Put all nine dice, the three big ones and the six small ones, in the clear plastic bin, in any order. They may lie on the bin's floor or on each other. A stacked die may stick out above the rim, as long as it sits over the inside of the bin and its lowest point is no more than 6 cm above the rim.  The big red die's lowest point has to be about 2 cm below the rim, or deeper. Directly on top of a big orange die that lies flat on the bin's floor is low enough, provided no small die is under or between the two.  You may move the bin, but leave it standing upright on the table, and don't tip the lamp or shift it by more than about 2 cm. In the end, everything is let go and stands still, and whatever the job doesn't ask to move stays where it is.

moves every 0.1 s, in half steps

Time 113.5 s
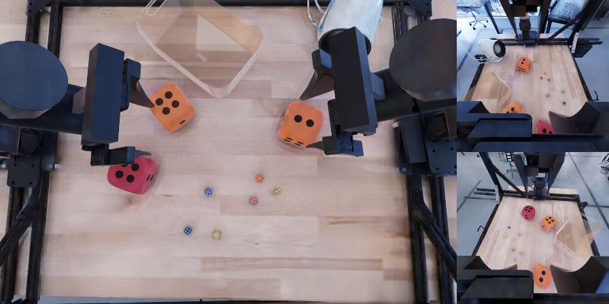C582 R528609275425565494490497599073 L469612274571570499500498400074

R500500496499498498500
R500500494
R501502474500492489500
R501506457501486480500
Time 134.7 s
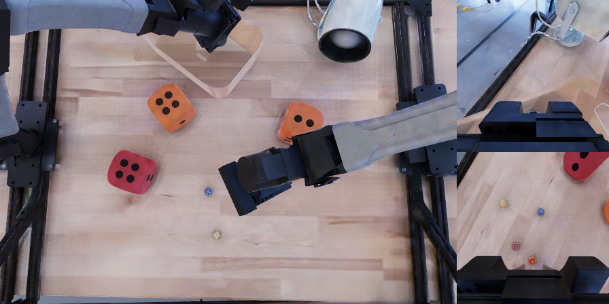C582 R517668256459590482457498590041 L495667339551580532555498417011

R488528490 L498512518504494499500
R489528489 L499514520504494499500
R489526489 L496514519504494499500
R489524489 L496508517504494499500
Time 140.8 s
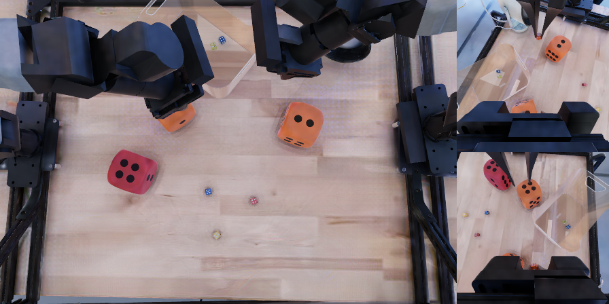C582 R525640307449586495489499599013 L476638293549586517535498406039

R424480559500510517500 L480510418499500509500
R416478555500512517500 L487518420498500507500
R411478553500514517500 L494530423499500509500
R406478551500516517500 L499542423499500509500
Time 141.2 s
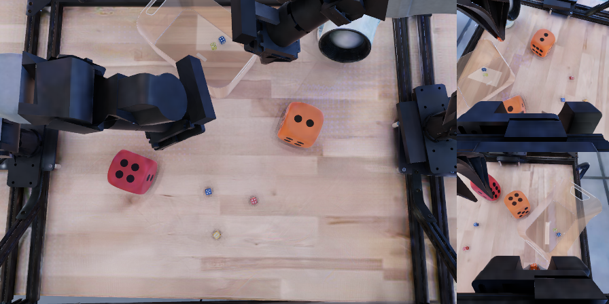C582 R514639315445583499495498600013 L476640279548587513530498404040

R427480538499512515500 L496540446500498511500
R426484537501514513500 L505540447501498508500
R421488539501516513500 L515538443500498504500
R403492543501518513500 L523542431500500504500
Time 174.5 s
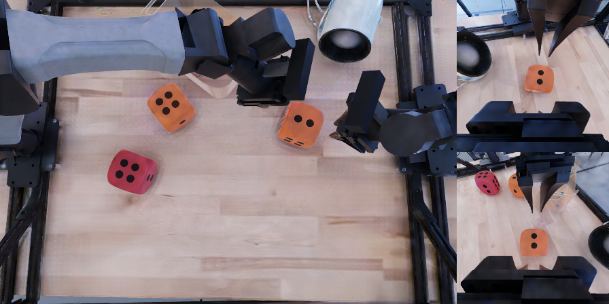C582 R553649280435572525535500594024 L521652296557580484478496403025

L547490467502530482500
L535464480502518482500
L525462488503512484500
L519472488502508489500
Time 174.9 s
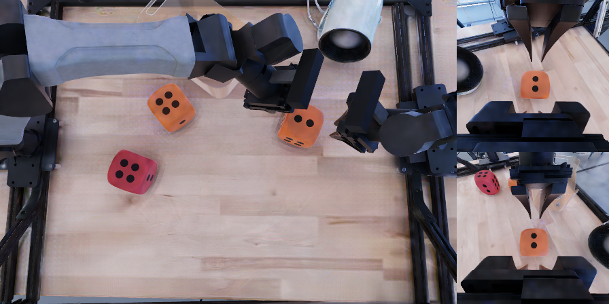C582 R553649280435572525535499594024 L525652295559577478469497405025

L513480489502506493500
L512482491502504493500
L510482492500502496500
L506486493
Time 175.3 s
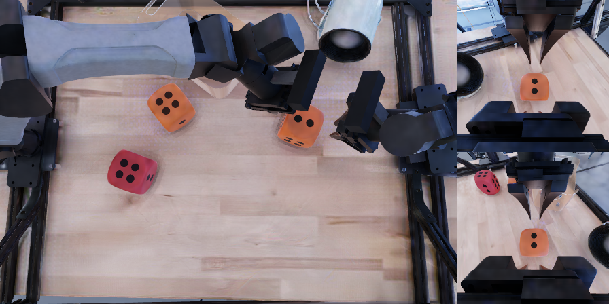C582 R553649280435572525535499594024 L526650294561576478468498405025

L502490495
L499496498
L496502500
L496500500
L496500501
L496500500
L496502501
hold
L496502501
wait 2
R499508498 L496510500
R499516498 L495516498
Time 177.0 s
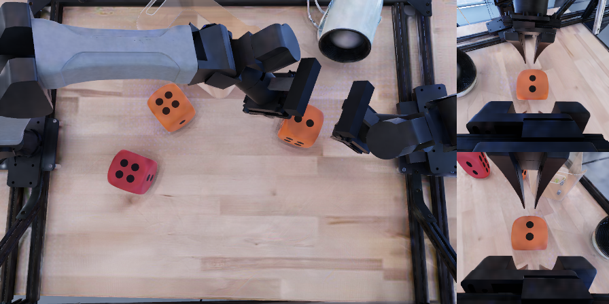C582 R557661281441576526535495594024 L525656293559577477467497406025

R449512496496498517500 L526548495
R437492498496498519500 L532536490
R434478501498500522500 L536522488499500492500
R435470503498502524500 L544504492499502485500
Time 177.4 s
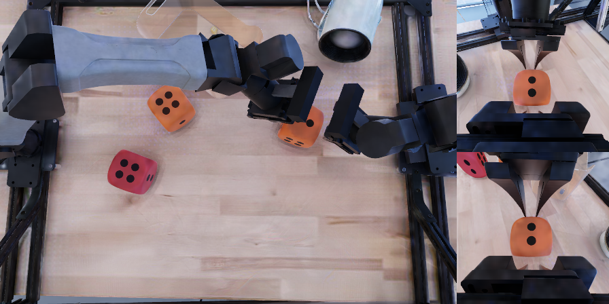C582 R554664282439575526535496594024 L528661292559577477466497406025

R434460500498502529500 L546488497499502479500
R432454502499504530500 L552478497499502475500
R441444503499502526500 L542470499499502479500
R450436504501504521500 L533464498498500484500
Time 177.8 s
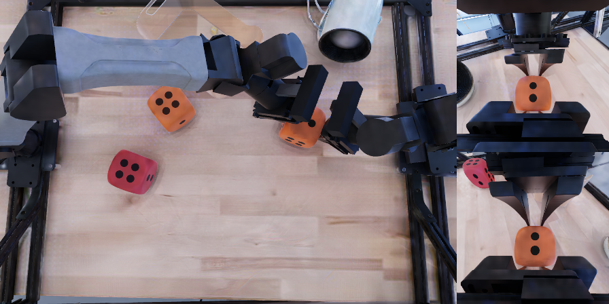C582 R550662281435571525535499594024 L532658291564573476465500406025

R452406510501502519500 L522436502498500488500
R449374513501500521500 L515408505498498490500
R431348533502494523500 L493382520499494492500
R434374529503496525500 L494398519498494490500
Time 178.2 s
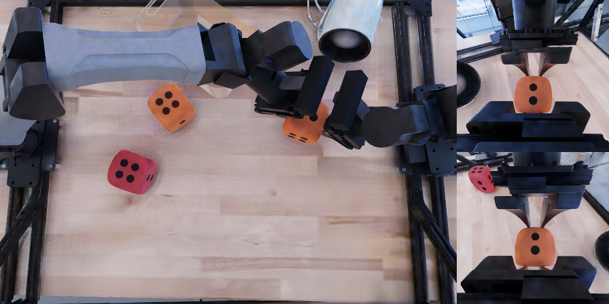C582 R549654283436573524534499594024 L531653292564574476466499406025

R416364543504490528500 L477382530499490487500
R404360556508484527500 L468368540501486485500
R413376546506484528500 L477384530501488485500
R400372557509480529500 L464380539503484486500
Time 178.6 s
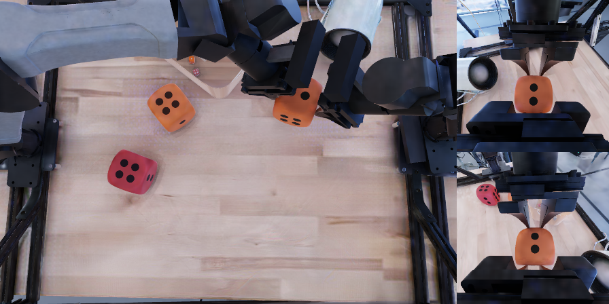C582 R542639291433571522531499595024 L524639300564574481473498404025

R392378565510476526500 L457390544503482486500
R402396552507478525500 L467420532503486490500
R393384562511476528500 L459414543503484490500
R397394561511474530500 L461424543502484489500
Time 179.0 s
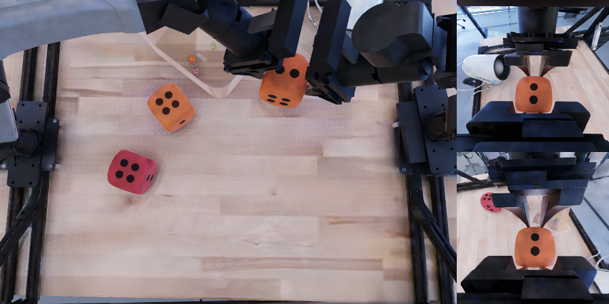C582 R535632298432571518524499597024 L516629305565575486479499402025

R387400569511472528500 L451432546503482490500
R385404574511472530500 L449434551502482489500
R405418553511478530500 L470448535502486489500
R407430553511476528500 L473462536502488489500
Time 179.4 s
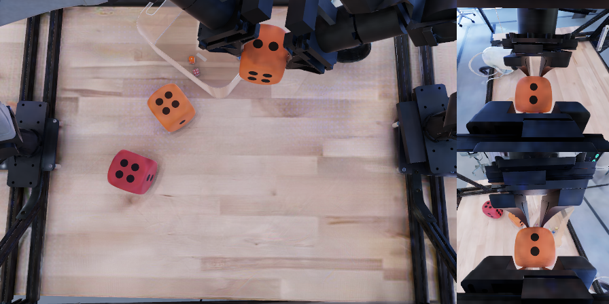C582 R525625308430570511515499599024 L505622314564576492489499401025

R404440556510474526500 L470472539503486490500
R389444568510472526500 L453478550503482492500
R403442560511478528500 L471474541505486490500
R403440560513478529500 L471470543506486487500
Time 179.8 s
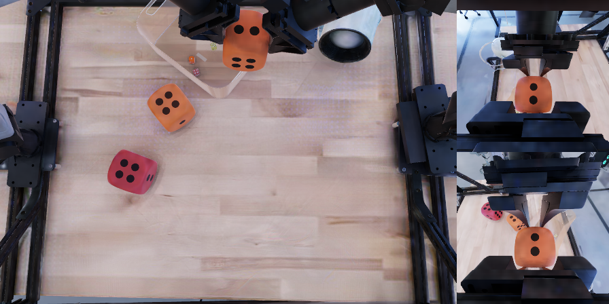C582 R517625315430571505508500600024 L497623319562578496496498400025

R401440561513476529500 L466472547506486487500
R390446572513472527500 L454478554507484489500
R407448559513478527500 L472476545507488489500
R408448561513476527500 L475478546508488488500
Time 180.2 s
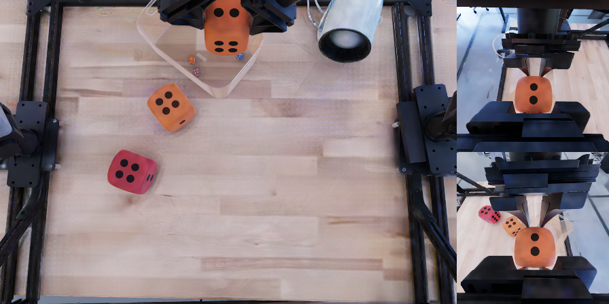C582 R509625324428570500500500600024 L489622326561579501504498400025

R407450559510474526500 L469480548508488488500
R393454568510472526500 L455482556509486490500
R408456552511476528500 L472480545508490488500
R413464552511478528500 L477490545510492488500
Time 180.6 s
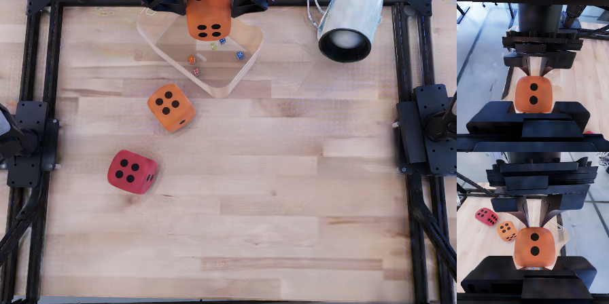C582 R500625333427568494492499600024 L479622333560580506514497401025

R415476552509476524500 L475502546511492489500
R401488561509474522500 L462512553510490492500
R419486552509478522500 L482502548513492489500
R429498544509480524500 L494514545514494486500
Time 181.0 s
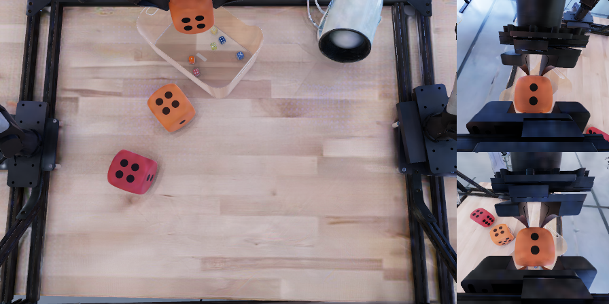C582 R491629340427567488484500599024 L471627339556582509521496402025

R437508537509480522500 L499526543515496484500
R430520542509480522500 L491538544514496486500
R433540538508484521500 L499550541514498486500
R446550531510488520500 L512556536517500483500
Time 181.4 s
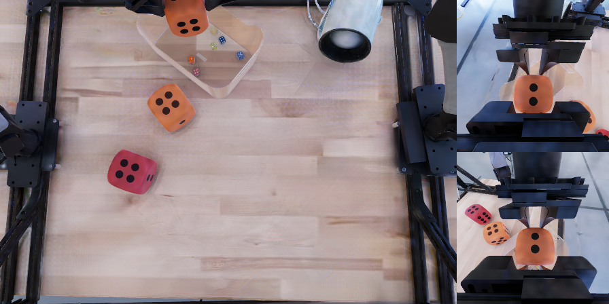C582 R487638343427567483478501598024 L466637341555583510524496403025

R455536523510490522500 L521544528517502483500
R463544521510492520500 L521546526515502484500
R467556519508494516500 L521546526514502486500
R468550518508496514500 L519542523513502489500
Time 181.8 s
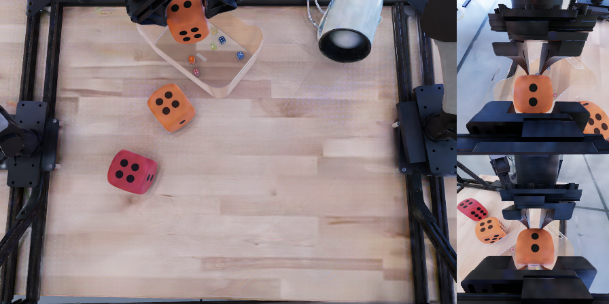C582 R486645344427566483477500597024 L466645341555582512525497403025

R470538518508496514500 L516536520512502491500
R487528518507500506500 L498530511506500500500
R500520517506502500500 L475530503501498508500
R500514517 L475528501502498510500
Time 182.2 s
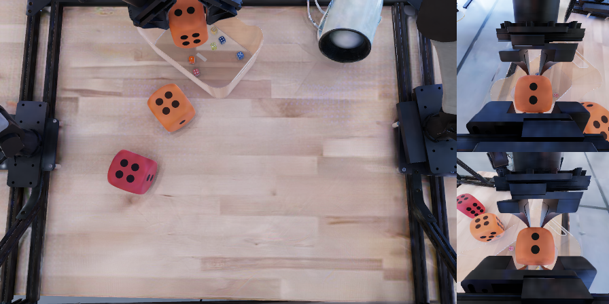C582 R487650343427566482477500597024 L466648342556582512525498403025

R509504518 L467520498500498511500
R516498520 L459510494500498511500
R522466519507502502500 L455480494501498508500
R522426524508500505500 L448452494503498507500
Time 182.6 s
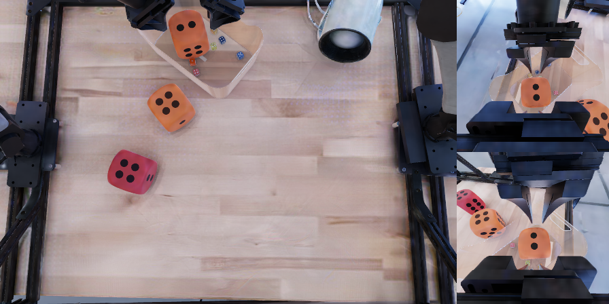C582 R489654342430568481476503597024 L463649341554584511525497403025

R517420528509502507500 L456452496
R510422526510502509500 L470460499
R498430522511500511500 L482478503
R493440520511500511500 L484488504
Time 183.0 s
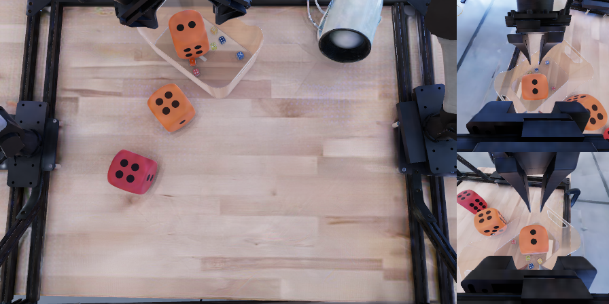C582 R492651343430569481477503597024 L460645340553584511525497403025

R490444519511500511500 L485490506
R491444521509500512500 L488488507
R490446519509500512500 L490488508
R493458515508500510500 L492488507
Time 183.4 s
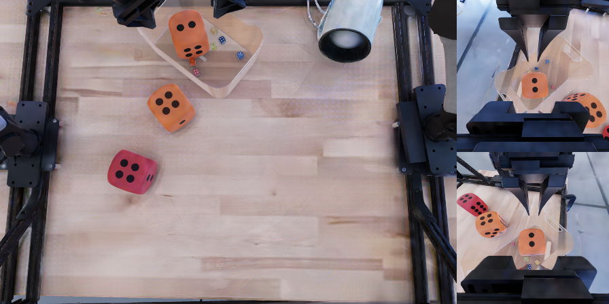C582 R491645345428567483477499597024 L459644340553584512525498403025

R497478510504500505500 L496492506
L497498503
R499514498
R501518497
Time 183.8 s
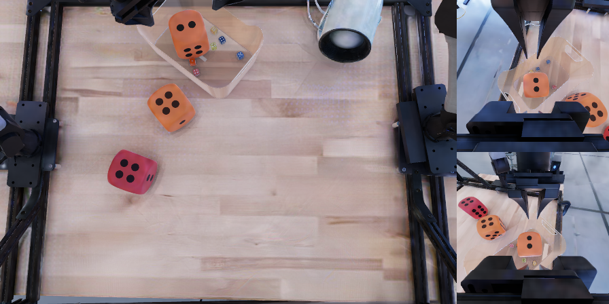C582 R490641346426566485477497597024 L459643340553584513525499403025

R501518497
R501518497
R501518497
R501516497
R501516497
R501516497
R501516497
R499514492 L497494499
R497514486497502499500 L495488498
R489510455498508501500 L481462490499502498500
R483506427497514503500 L469436482
R471488389498522507500 L456420452502510495500
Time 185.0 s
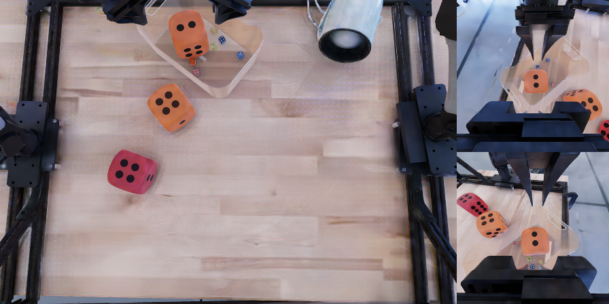C582 R492650339430569483479503598024 L455638339552584514526500403025

R450444369504528516500 L453420422502518493500
R432408367510534526500 L453450381498528494500
R427396376512540532500 L449490350492536497500
R434408384509544531500 L451534326485542501500
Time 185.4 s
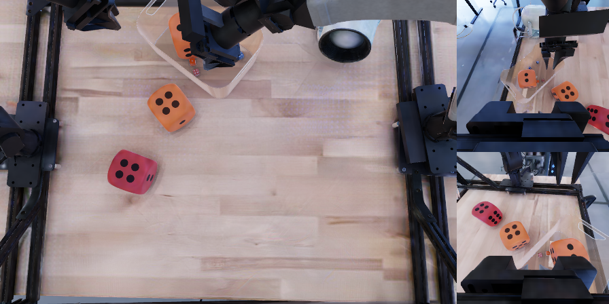C582 R485646313427567489486501599024 L447626325559580513516505401025

R444426386506548528500 L454548323485544501500
R448440385502550523500 L457558330487542499500
R447444383502550523500 L459562336490540497500
R439446380500550523500 L460572340490538495500
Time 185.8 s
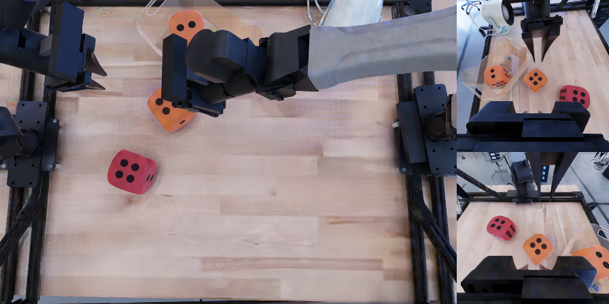C582 R479643292424564500498498600024 L441632302561579500495503400025

R429448380501550525500 L463578345488534496500
R415468383501550525500 L468574358489528493500
R420504385501550519500 L476568370491522493500
R436550398500548511500 L488552400493512492500
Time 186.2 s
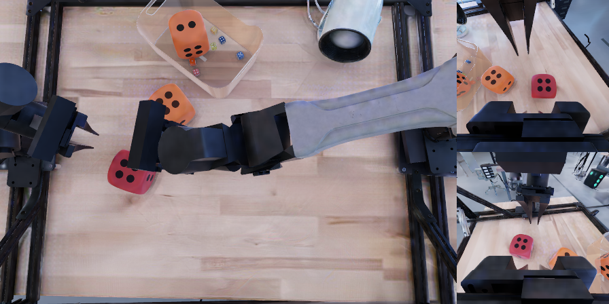C582 R466637268417555512513498599024 L433644276560578480469500405025

R449576410500544506500 L498540426493502492500
R470568445501538502500 L510524464493492494500
R481548473501532504500 L516514485496488495500
R493514498501524504500 L516508496497488497500
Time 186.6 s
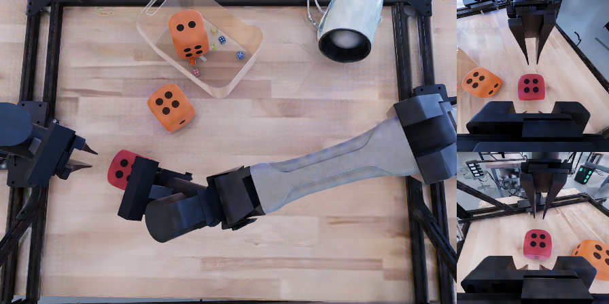C582 R460651252420555523526497596024 L431648267560576477465499406025

R492488512501518508500 L514508497497492497500
R492480514501514508500 L509510496497494499500
R495484508500512506500 L509512495
R494484507500510506500 L506510493
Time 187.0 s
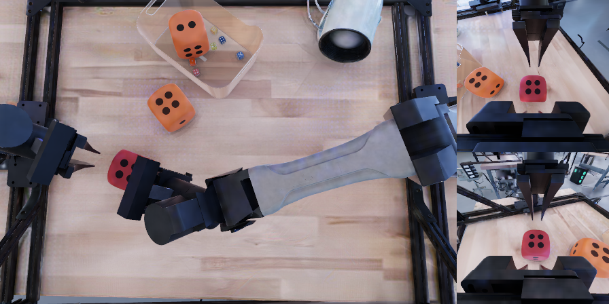C582 R460650253420554527530497595024 L432648267562575478468499405025

R494486507498508505500 L505506496
R495490504500506504500
R499496503
L498504501
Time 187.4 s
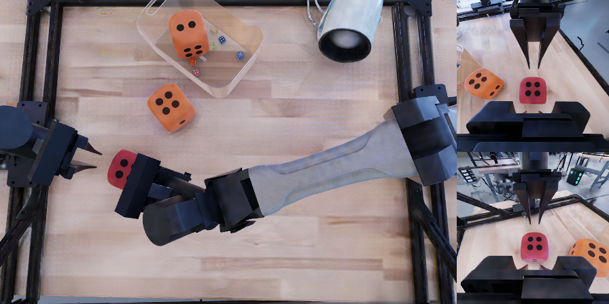C582 R459649254420552529533498594024 L433648267563574478468499405025

L496504500
L496504501
L496502501
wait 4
R500508500 L496510501
R500514500 L496518501
R498544501 L497544503500504500500
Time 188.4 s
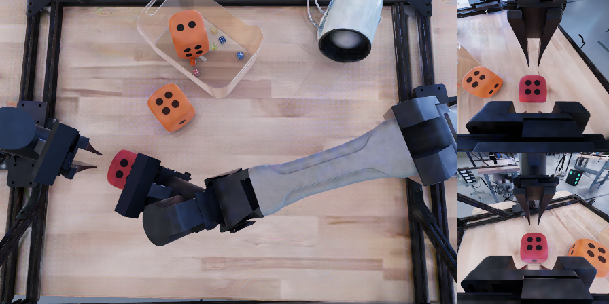C582 R459649254420552530534498594024 L432651267562576478468499405025

R498570501500502500500 L501564504
R496584501 L511560500499504496500
R498592505 L521542494498506490500
R490568508 L542510486497506486500
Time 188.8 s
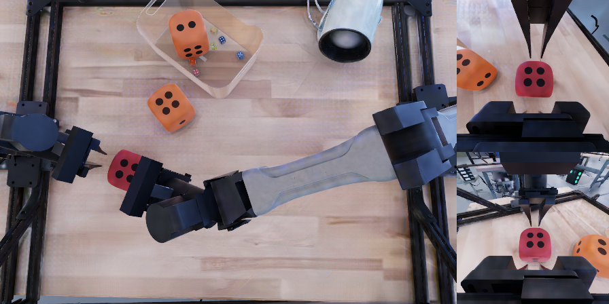C582 R458658254421553530534497594024 L430663268558579480470498405025

R481538512 L553492482495506482500
R473508513498502507500 L557476481494506479500
R466482513497504514500 L559464480494506472500
R468470510496504519500 L558456478493506471500
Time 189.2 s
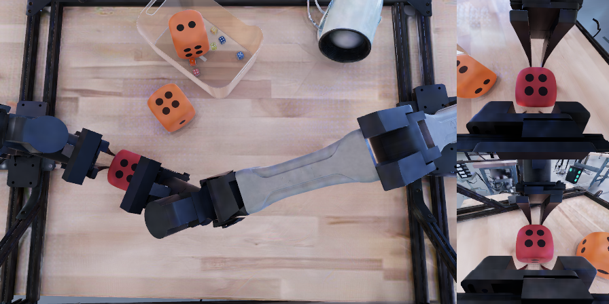C582 R456662255421553531535497594024 L435663267561577479469499405025

R469468508497504520500 L558452478492508469500
R475462507497504516500 L545446483493506475500
R481454507499504513500 L537436486494506479500
R485420512499502513500 L537406490495504481500
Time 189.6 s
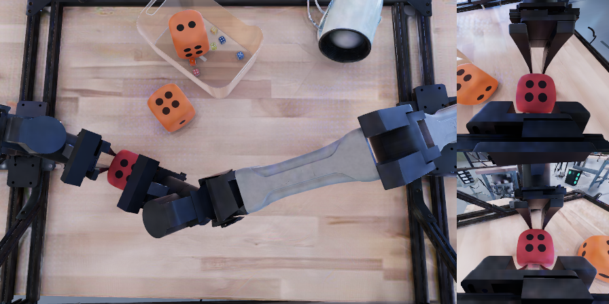C582 R455660255419551531535499594024 L437661267564574478468500405025

R492392518500500511500 L538374494495502481500
R507360540499490509500 L552350512495494481500
R504360539498492511500 L545378513495494481500
R509328558496484517500 L547386527496490484500
